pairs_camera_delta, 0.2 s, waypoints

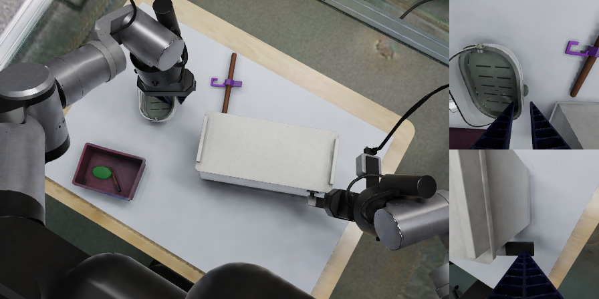R 226 117 1015, -27 -4 96, 94 22 27, 0. L -116 -113 1108, 9 26 96, 100 1 -9, 26. Camera 1125, 0 -20 -98

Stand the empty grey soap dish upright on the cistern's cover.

R: position x=+1 y=+1 z=+3 rotation rx=-0.2 ry=+0.6 rz=-0.3 | L: position x=-1 y=+0 z=+1 rotation rx=+0.0 ry=-0.1 rz=-0.4 grip=-26
